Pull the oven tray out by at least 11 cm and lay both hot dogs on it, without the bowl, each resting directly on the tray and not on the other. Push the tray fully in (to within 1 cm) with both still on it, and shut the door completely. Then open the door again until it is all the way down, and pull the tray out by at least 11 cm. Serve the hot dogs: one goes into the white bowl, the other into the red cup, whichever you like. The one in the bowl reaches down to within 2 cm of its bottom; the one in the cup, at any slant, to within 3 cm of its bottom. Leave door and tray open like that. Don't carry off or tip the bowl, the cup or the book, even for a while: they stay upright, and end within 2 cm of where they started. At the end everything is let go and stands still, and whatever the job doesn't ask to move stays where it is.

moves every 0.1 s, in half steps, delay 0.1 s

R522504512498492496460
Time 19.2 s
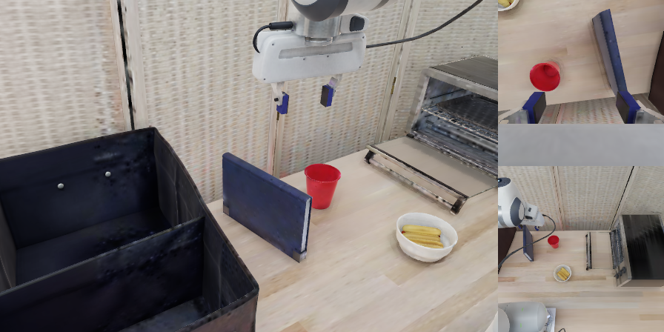C530 R525570430498600504590500543080e591465342

R542510525498484490460
R579518547495472482460
R595522558493464475460
R613524566491458471466
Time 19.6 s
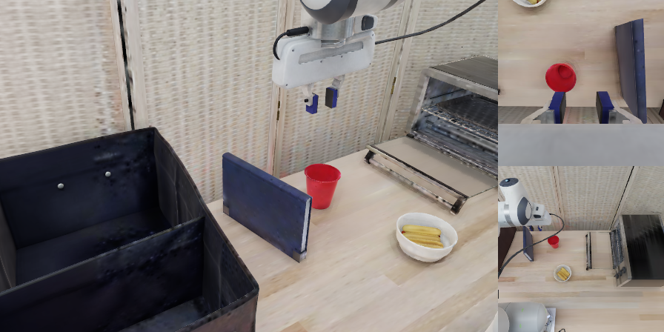C530 R536572436507600502582493556025e591465345

R614522567491454471483
R614524567491452471500
R616524569491452468500
R616526569492450466500
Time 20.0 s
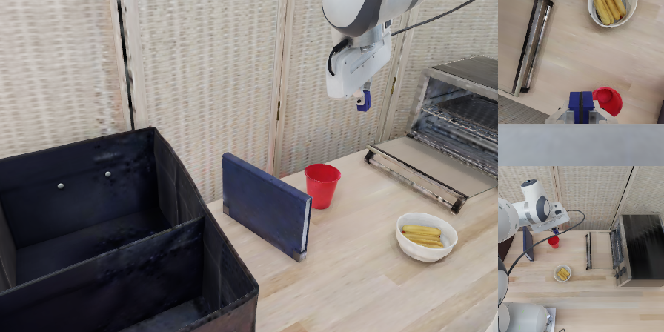C530 R561577450528596501556483581000e588466354

R616524569492450466500
R614524570491448468500
R617524570491448468500
R616526571493450469500
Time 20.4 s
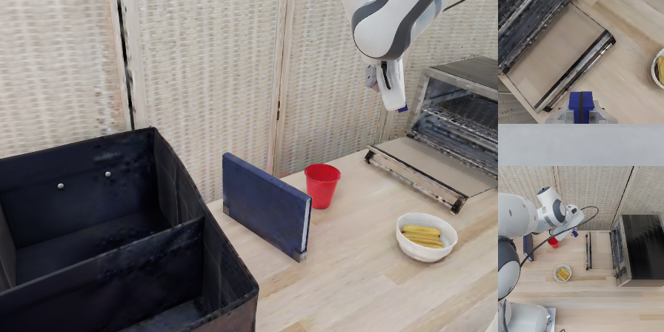C530 R585582464548587509517480597000e587469364

R616526571493450469500
R616526571493450469500
R613526571493452469500
R610524569494454471500
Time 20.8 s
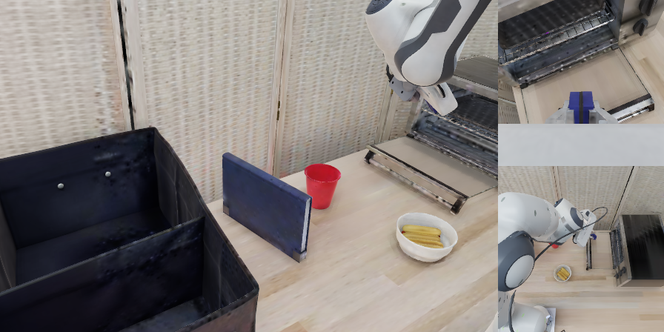C530 R609588478561576524477488597000e587473374

R609524570494456473500
R591524560496466480500
R578524551498476485500
R556522542501486490500
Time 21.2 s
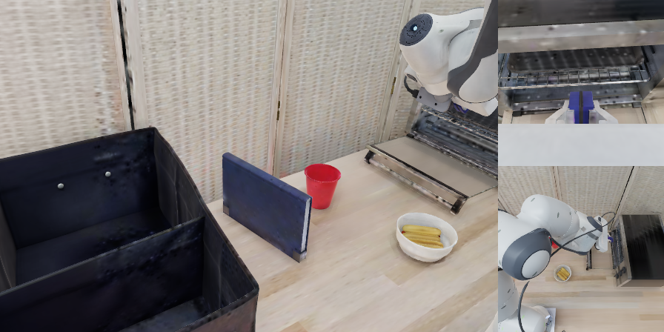C530 R631593490565566538451498587000e590479386

R552524538503492494500
R552526535501496496500
R550528537
R537526530503500497500
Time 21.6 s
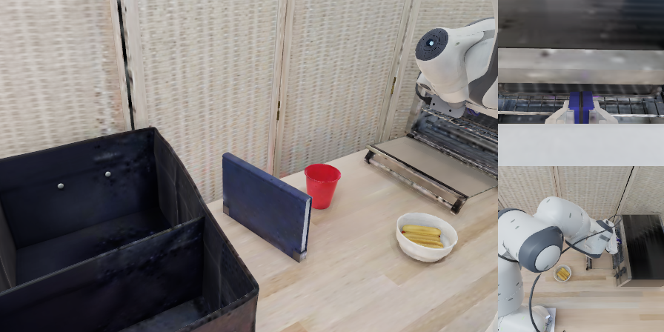C530 R642598497566563541447500584000e591486394

R527522524
R519518514
R518518513
R506516505
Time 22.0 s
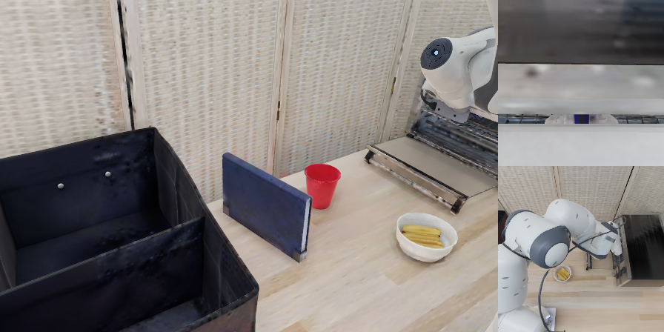C530 R648602501567562542447500585000e592491400

R493514499
R471506485496498507500
R459506474492500512500
R448502465487500521500
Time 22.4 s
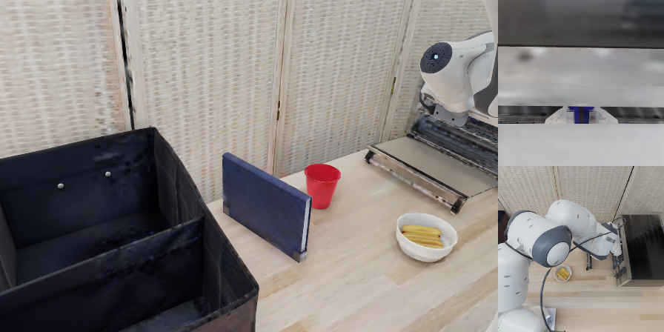C530 R645604500565564541446500584000e592492400

R444500464484500524500
R440502460482500529500
R437502457479500530500
R432504456478500531500
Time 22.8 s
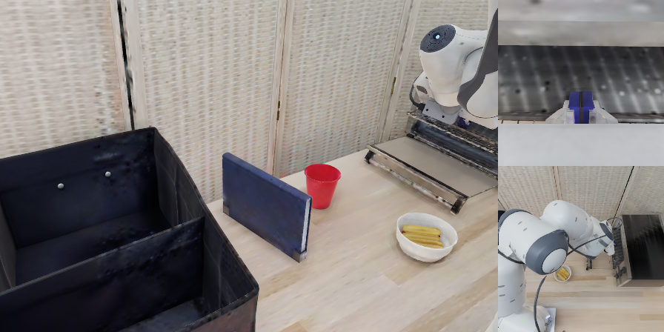C530 R634605493552578534446499584000e595486394

R432502456479500532500
R440502460480500528500
R445500462482500527500
R466490475488500516500
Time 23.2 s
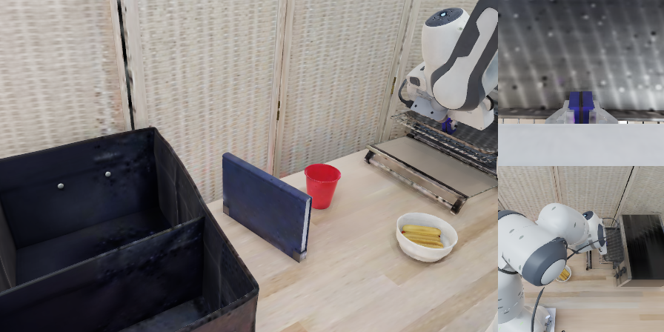C530 R621605485535591522447500585000e598481388

R482480487494500510500
R501456499499500501500
R506440503501500499500
R507444504501500496520
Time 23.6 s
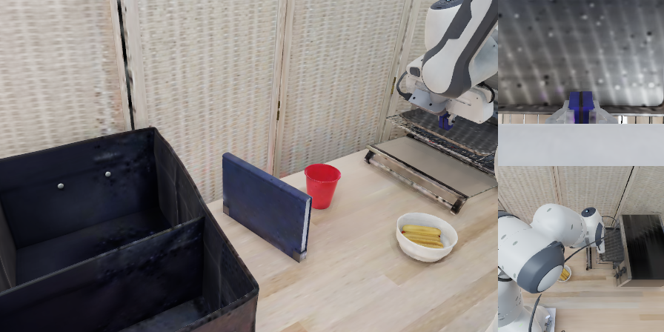C530 R619600483529594519447499585000e599478383

R507464501501500496520
R501492501501500499514
hold
hold
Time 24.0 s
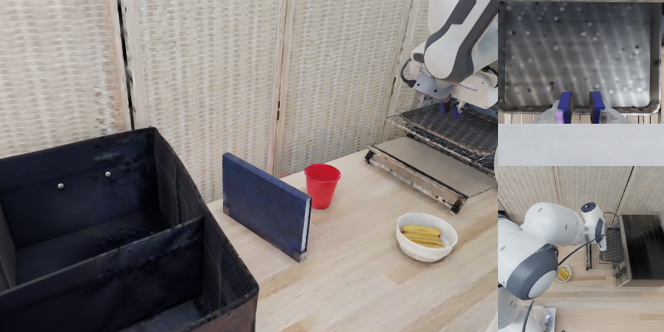C530 R620593484531593520447500585019e599475379

hold
hold
R489506477499506501500
R479510457496512504500
R460518419495522509500
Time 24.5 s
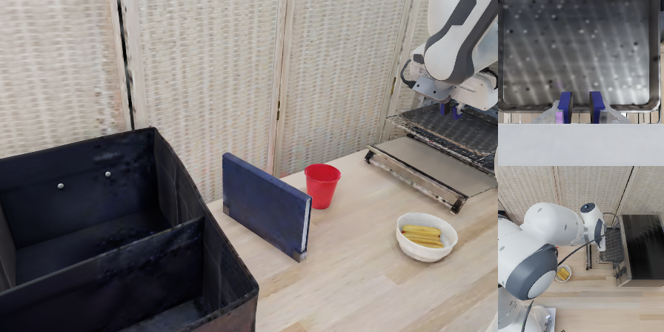C530 R619594481531593519449500586019e598475378

R450520399494530513500
R441528380492532515500
R439528382492534515500
R439528382494536513500
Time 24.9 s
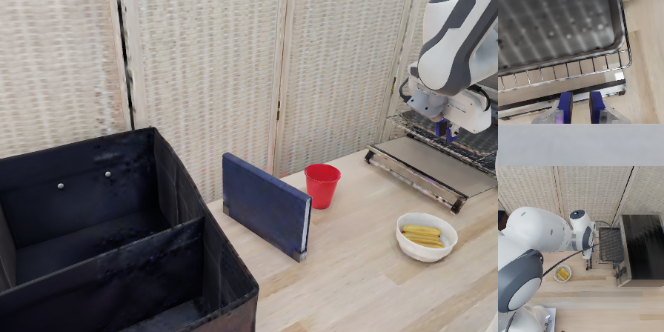C530 R609600461526596508469500595019e596470369

R438528380492536515500
R439526379494536516500
R439526382494536516500
R444526391495530514500
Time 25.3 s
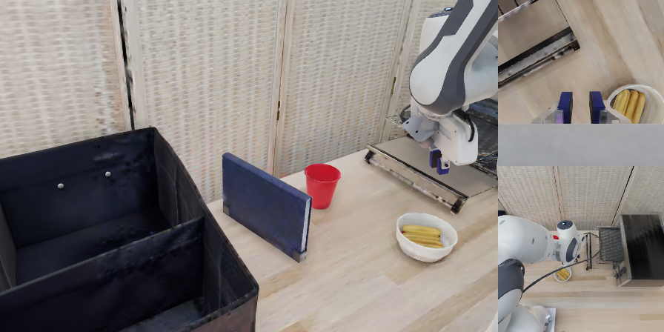C530 R596606436517599498496503600019e593467359

R448528402495528512500
R464530433498520509500
R475534453497514506500
R489534482499506504500
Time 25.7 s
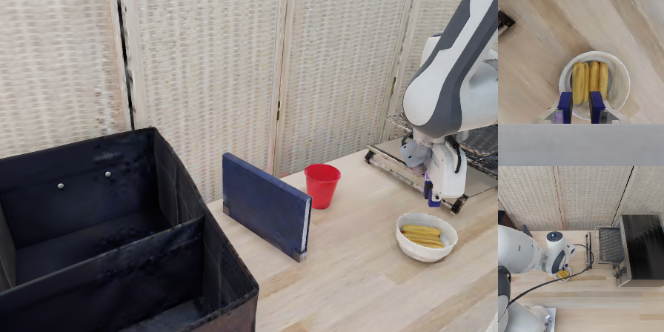C530 R588612418509599492513506599019e592466354

R496534496
R497518506
R502504504
R501496501
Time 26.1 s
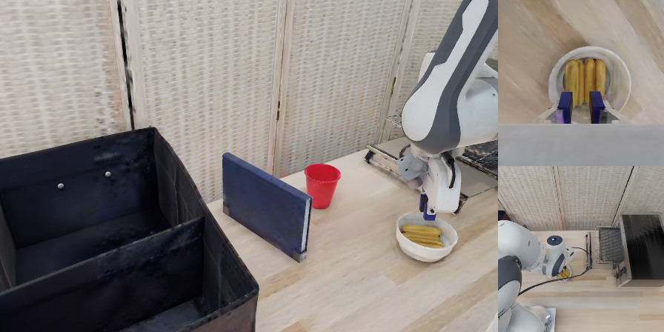C530 R586617417507599492514507599019e592467360

hold
hold
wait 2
R502522504
R502544510
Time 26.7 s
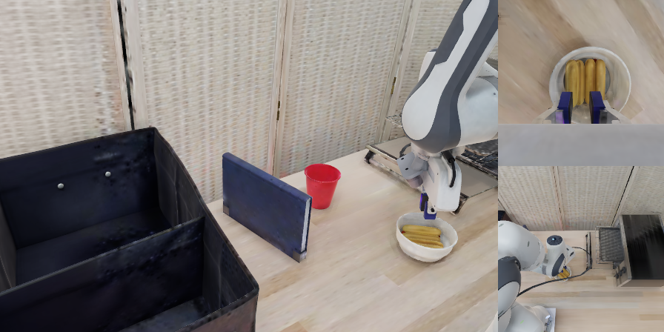C530 R587617417508599492514507599019e592468363

R502556515
R502550515
R500530508
R497526503
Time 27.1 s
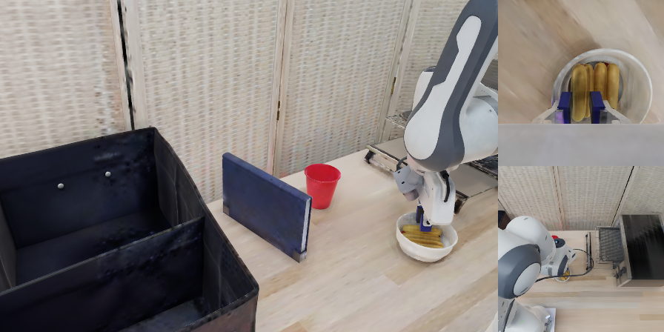C530 R587626419507599491514508599019e592472373

R497516500
R499508501
R499500501501502499494
R500500500501502499494
